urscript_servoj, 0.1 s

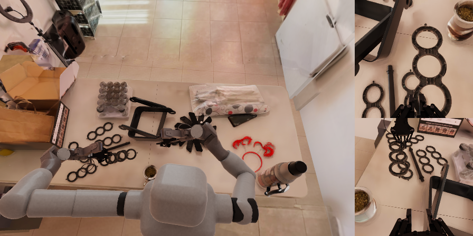R joints 35 22 -45 -109 3 40 61, 330 121 193, -2 82 -56, 98 12 13, 25. L joints -6 116 57 -101 -54 -35 -45, 260 396 123, 22 -64 -73, -96 -25 -7, 8. Camera -19 -2 1242, 42 2 -91, 5 -100 0
servoj([0.6029, 0.3840, -0.7851, -1.9103, 0.0589, 0.6975, 1.0691]) # right
rq_move(164) # right
servoj([-0.1011, 2.0277, 0.9877, -1.7582, -0.9344, -0.6133, -0.7930]) # left
rq_move(227) # left

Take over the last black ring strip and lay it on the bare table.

servoj([0.6039, 0.3873, -0.7830, -1.9143, 0.0589, 0.6980, 1.0682]) # right
rq_move(161) # right
servoj([-0.1569, 2.0173, 1.2152, -1.6604, -0.9292, -0.7399, -0.7847]) # left
rq_move(255) # left
